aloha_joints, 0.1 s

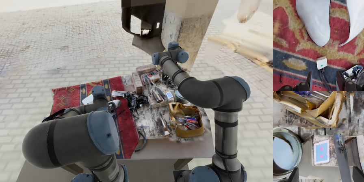R joints -79 -127 -65 -93 89 -183, 680 -283 199, -26 -6 -96, -23 97 0, 88. L joints -79 -97 -128 -44 91 -109, 448 233 102, 1 2 -100, 86 50 2, 45. Camera -73 33 1000, 65 -3 -76, -5 -100 0
[-1.372, -1.697, -2.242, -0.761, 1.586, -1.906, 0.52, -1.380, -2.222, -1.130, -1.624, 1.558, -3.186, 1.00]

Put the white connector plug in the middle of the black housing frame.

[-1.373, -1.740, -2.241, -0.733, 1.569, -1.997, 0.53, -1.380, -2.222, -1.130, -1.624, 1.558, -3.186, 1.00]
